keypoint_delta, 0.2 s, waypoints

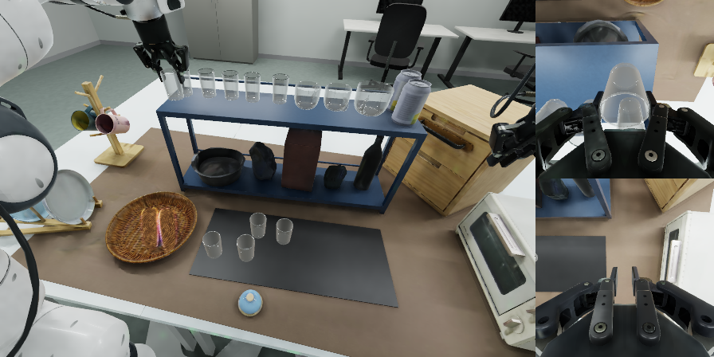R 483 296 387, 4 97 26, 99 0 -15, 22. L -272 266 710, 4 97 23, -99 0 15, 54. Camera 700, 1 68 73, 100 -2 0

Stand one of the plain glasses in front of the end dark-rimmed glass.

R500500500495500501504500499 L493516522538499495457500509
